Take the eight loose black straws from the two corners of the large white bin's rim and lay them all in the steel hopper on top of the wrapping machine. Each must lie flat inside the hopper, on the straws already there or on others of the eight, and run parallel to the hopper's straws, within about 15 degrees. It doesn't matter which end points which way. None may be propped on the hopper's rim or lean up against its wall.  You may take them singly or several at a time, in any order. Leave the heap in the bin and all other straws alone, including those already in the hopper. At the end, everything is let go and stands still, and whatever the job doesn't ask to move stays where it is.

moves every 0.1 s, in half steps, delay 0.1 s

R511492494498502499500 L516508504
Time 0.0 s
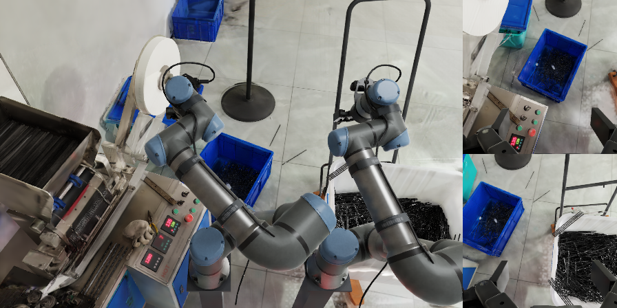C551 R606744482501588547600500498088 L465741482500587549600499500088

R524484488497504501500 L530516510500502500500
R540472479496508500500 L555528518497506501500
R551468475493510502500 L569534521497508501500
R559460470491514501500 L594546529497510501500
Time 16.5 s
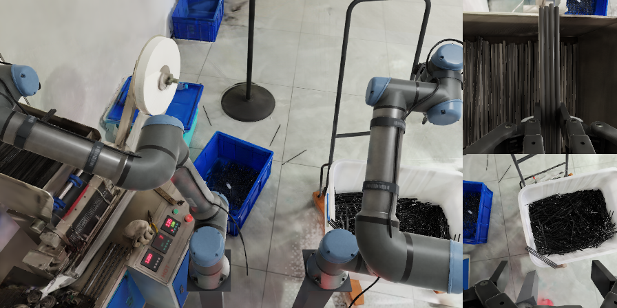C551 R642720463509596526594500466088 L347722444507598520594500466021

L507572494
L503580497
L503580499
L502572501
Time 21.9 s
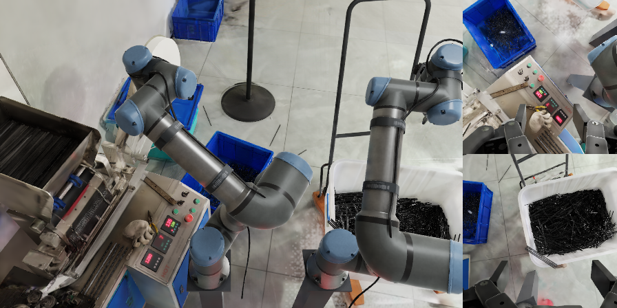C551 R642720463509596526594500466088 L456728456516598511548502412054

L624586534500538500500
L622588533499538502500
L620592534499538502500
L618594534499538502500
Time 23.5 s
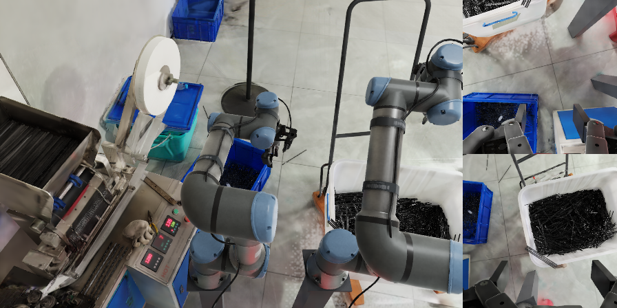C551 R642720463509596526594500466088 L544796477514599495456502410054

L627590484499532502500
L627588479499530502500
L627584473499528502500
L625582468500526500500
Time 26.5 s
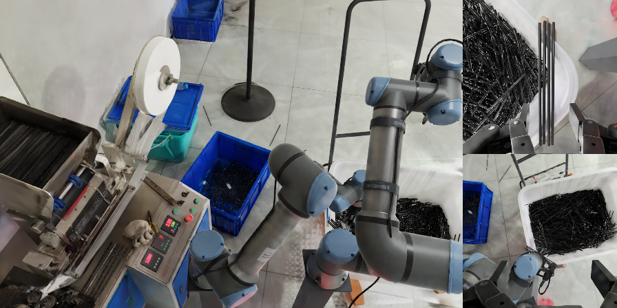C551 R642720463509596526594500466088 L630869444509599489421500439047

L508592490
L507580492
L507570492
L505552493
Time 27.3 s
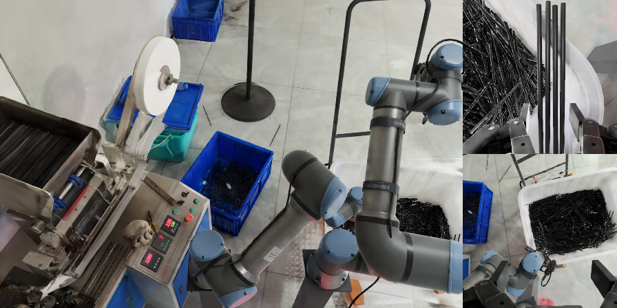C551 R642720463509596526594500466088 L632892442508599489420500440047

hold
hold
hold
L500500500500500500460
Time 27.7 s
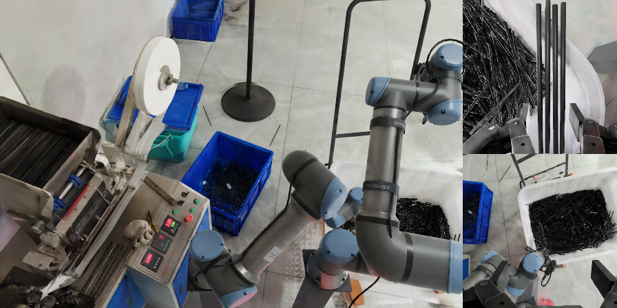C551 R642720463509596526594500466088 L632893442508599489420500440047

L500500500500500500460
L500500500500500500460
L500500500500500500471
L500500500500500500481
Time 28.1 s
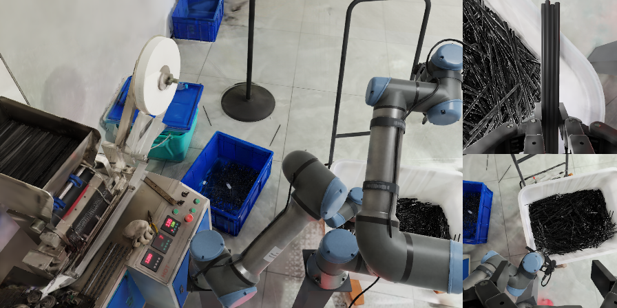C551 R642720463509596526594500466088 L632893442508599489420500440019

L500500500500500500482
L500500500500500500481
L500500500500500500480
L500500500500500500480
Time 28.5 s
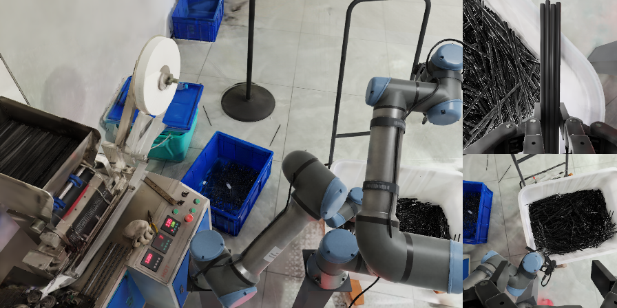C551 R642720463509596526594500466088 L632893442508599489420500440021

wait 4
L500488500
L500476500
L500448500
L502432501
L502418501
L500418500
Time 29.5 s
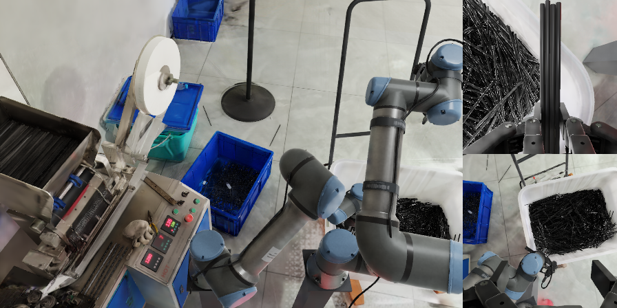C551 R642720463509596526594500466088 L632884442508599489420500440021

L500444500
L500474500
hold
hold
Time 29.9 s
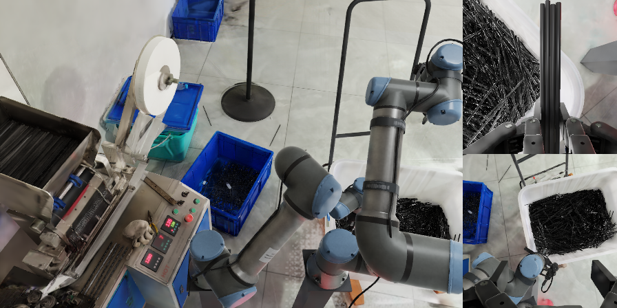C551 R642720463509596526594500466088 L632876442508599489420500440021

L488488508
L476476516
L456460530500498500490
L446450534500496500490
L426434546500490500490
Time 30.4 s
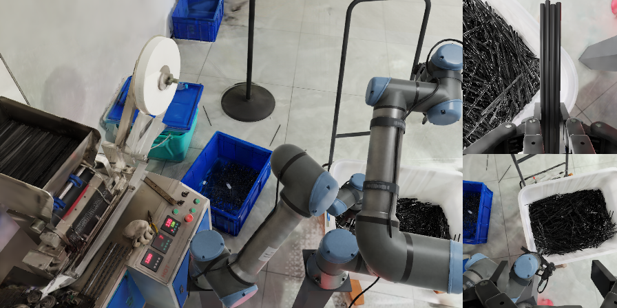C551 R642720463509596526594500466088 L627871445508599489421500439021

L415424552500488500490
L402412562500482500490
L397408565500482500490
L392404567500478500490
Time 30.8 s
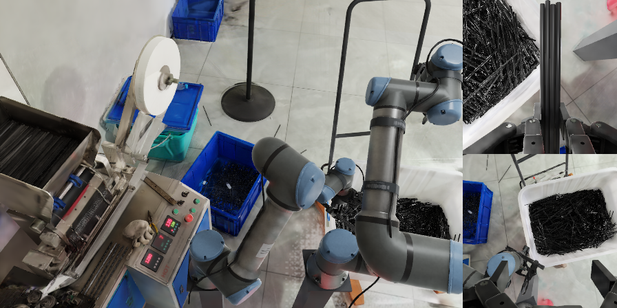C551 R642720463509596526594500466088 L611857455509599490426500433021

L393406565500478500490
L392404561500476500490
L391404558500474500490
L388402550500474500490
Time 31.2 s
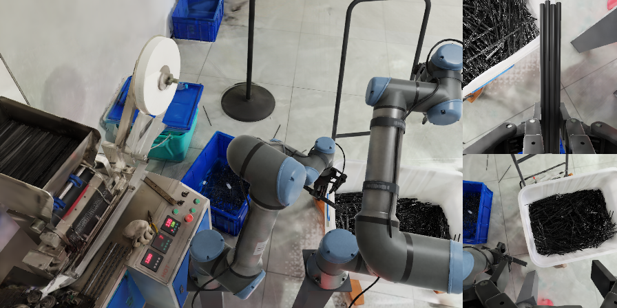C551 R642720463509596526594500466088 L592839466510599491437500423021

L385402547500472500490
L384400538500472500490
L384400533500470500490
L383400525500468500490
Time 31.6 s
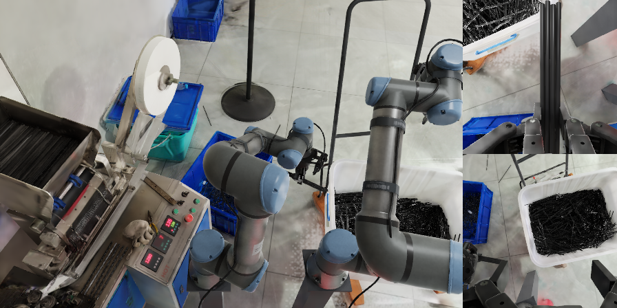C551 R642720463509596526594500466088 L571821474512599493451499413021

L382400520500468500490
L381400513500468500490
L380398509502466501490
L382398500502466501490
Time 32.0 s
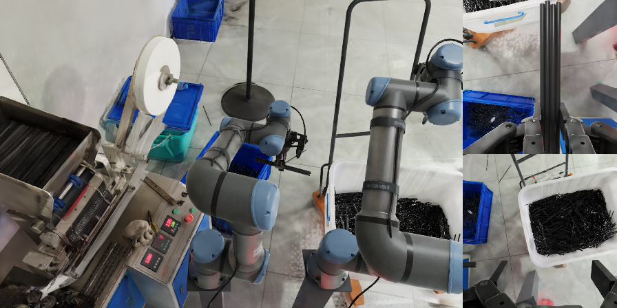C551 R642720463509596526594500466088 L549803477513599495470499405021

L379398495502464501490
L380400487500466500490
L380400483500464500490
L383400475500466500490
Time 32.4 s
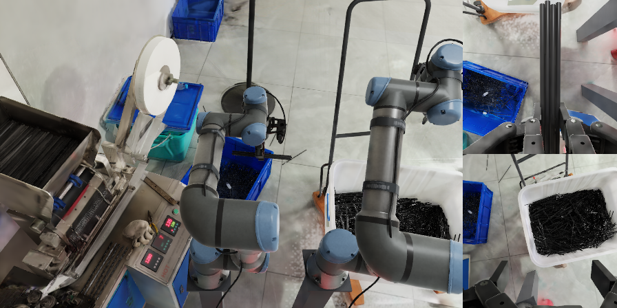C551 R642720463509596526594500466088 L527784476513599499492500400021

L382400473500464500490
L382402466502464501490
L383404464502464501490
L384404463502464501490
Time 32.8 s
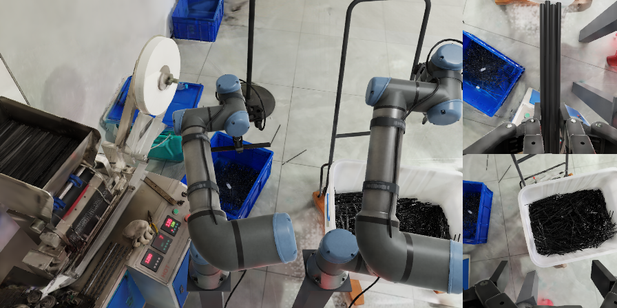C551 R642720463509596526594500466088 L506766470513599502515500401021

L383402464500466500490
L381402464500464500490
L381404464500466500490
L378408465500464500490
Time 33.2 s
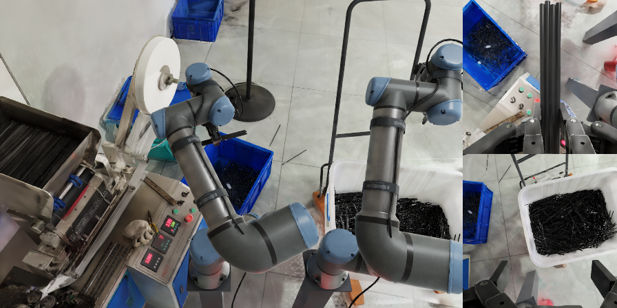C551 R642720463509596526594500466088 L484748464513599505537500407021

L374412465500466500490
L369420467500466500490
L366424469500468500490
L363432472500468500490
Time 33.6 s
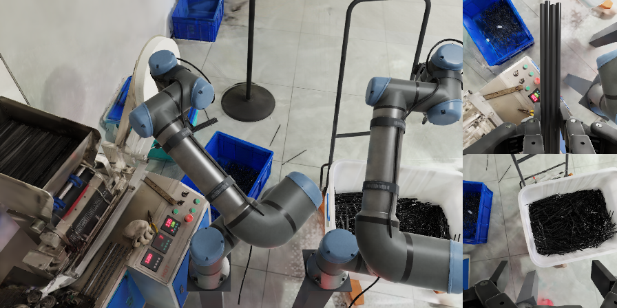C551 R642720463509596526594500466088 L461733458511599508556500417021

L358436472500468500490
L356446473500468500490
L353450474500470500490
L350460477500472500490
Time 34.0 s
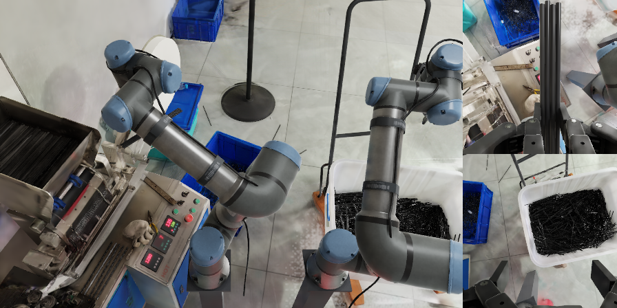C551 R642720463509596526594500466088 L435721453509599510572500431021

L348466481500472500490
L348476483500474500490
L345480484500474500490
L344488488500476500490
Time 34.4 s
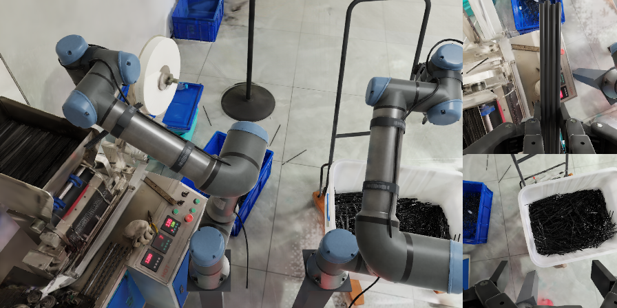C551 R642720463509596526594500466088 L407715449507599512583500444021

L343492489500476500490
L344502492500478500490
L341506493500480500490
L345512495500482500490
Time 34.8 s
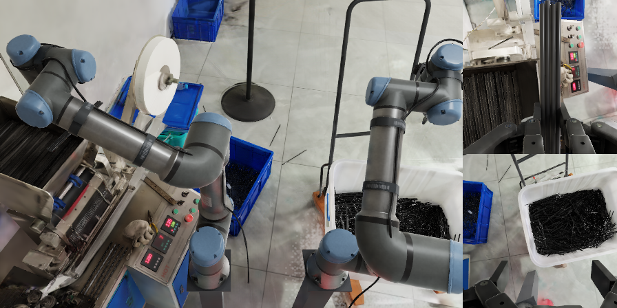C551 R642720463509596526594500466088 L379714447506599513590500457021

L345510495500484500490
L367510495500490500490
L381510496
L409508496
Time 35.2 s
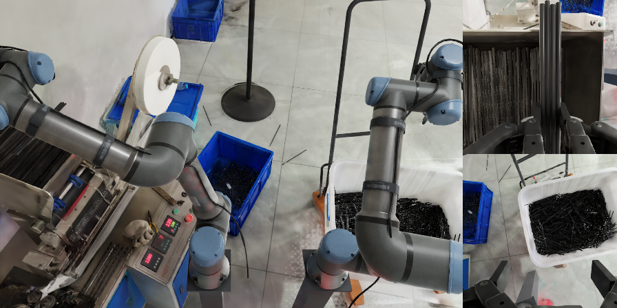C551 R642720463509596526594500466088 L352715447504599513594501465021

L422508497
L449506497
L465504497
L486502497
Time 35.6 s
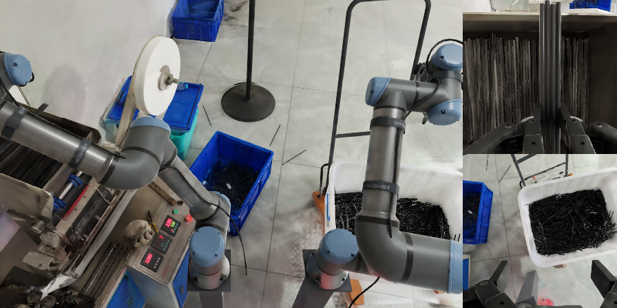C551 R642720463509596526594500466088 L339717446504599513594501465021

L493502497
hold
hold
hold
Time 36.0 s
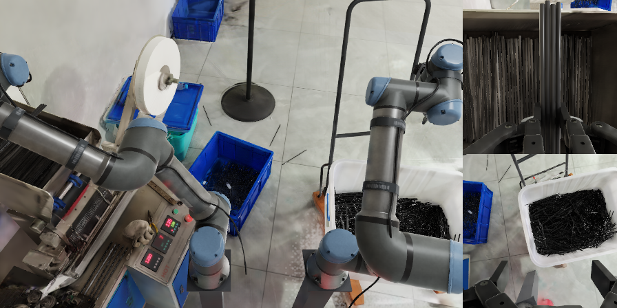C551 R642720463509596526594500466088 L338717446504599513594500465021

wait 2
L497512501
L492524503
L491542505
L491550507
L495566507
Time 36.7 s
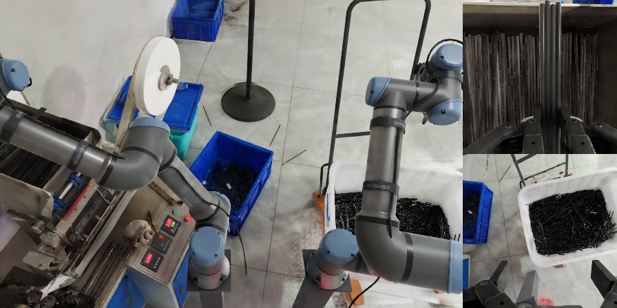C551 R642720463509596526594500466088 L336722446504599513594500465021

L496576505
L501582503
L502582501
L502572501
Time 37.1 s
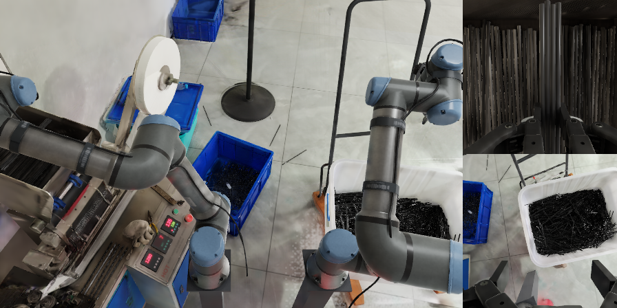C551 R642720463509596526594500466088 L336736447504599513594500465021

L502564501
L501548503
L502540501
L501524503
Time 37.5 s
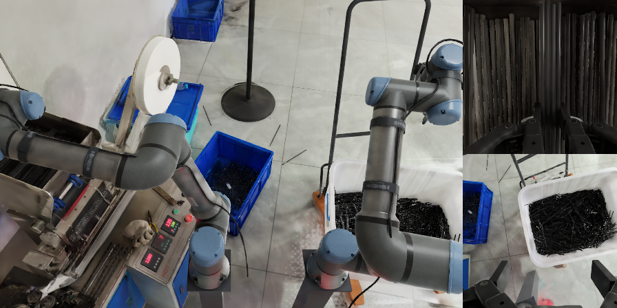C551 R642720463509596526594500466088 L336748447504599513594500465021

L502516501
L499504502
hold
hold
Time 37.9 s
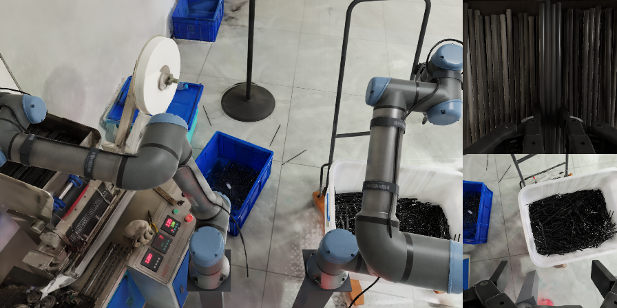C551 R642720463509596526594500466088 L336751447504599513594500465021

hold
hold
L502500501501500498514
L502500501501500498512
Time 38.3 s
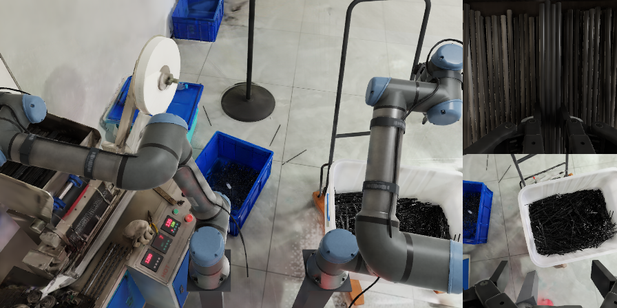C551 R642720463509596526594500466088 L336750447504599513594500465021

L500500500500500500512
L498500499500500500508
hold
hold
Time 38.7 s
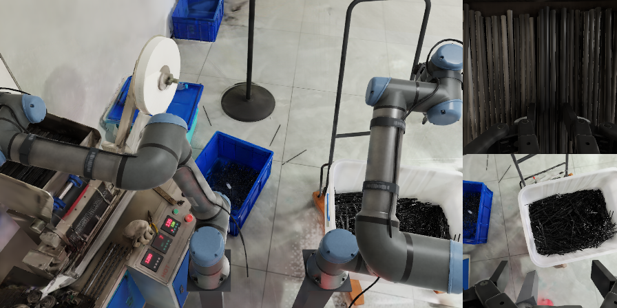C551 R642720463509596526594500466088 L336750447505599513594500465034

hold
hold
hold
hold
